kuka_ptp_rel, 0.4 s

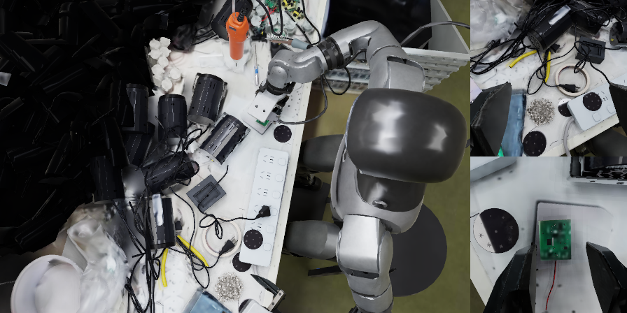R joints -21 -49 35 -17 -3 49 53, 213 -147 41, 9 32 -94, 96 -28 0, 39. L joints 21 40 73 -49 -16 74 -82, 159 278 237, 74 -33 -59, -37 -93 6, 80. Camera 190 208 1061, 6 -22 -97, -96 -27 0

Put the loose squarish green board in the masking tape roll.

R: PTP_REL {A1 -2.07, A2 3.28, A3 4.02, A4 4.22, A5 -2.23, A6 0.87, A7 -1.24}
R: GRIP(39.6)
